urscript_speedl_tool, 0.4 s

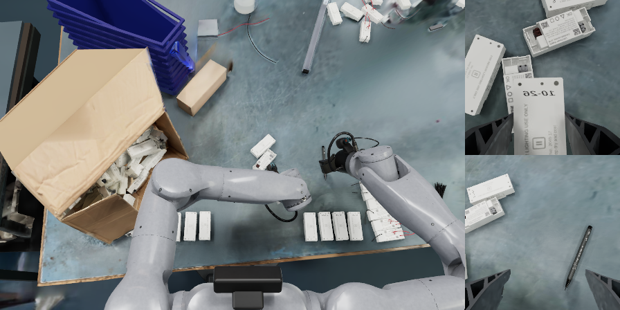R 319 1034 385, -20 88 43, 92 2 39, 61. L 153 1119 320, -7 95 32, 88 -9 46, 38. Camera 1220, 1 93 36, 100 -1 0

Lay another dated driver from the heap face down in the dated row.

speedl(in_tool([0.074, -0.080, 0.078, -0.22, -0.06, 0.45]), a=5) # right
rq_move(54) # right
speedl(in_tool([-0.137, 0.023, -0.033, -0.15, -0.04, 0.44]), a=5) # left
rq_move(184) # left
